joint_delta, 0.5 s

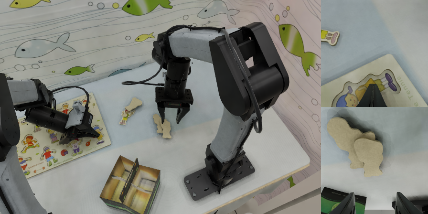R joints 5 94 59 -73 -17 25, 195 -164 74, -32 26 -91, -41 -91 -11, 42. L joints -10 123 71 -61 49 117, 267 57 20, -37 -70 -61, -89 46 2, 0. Camera -120 11 709, 48 -22 -85, -41 -91 0

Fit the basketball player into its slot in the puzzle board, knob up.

R500500500500500500499 L479500493529506474500
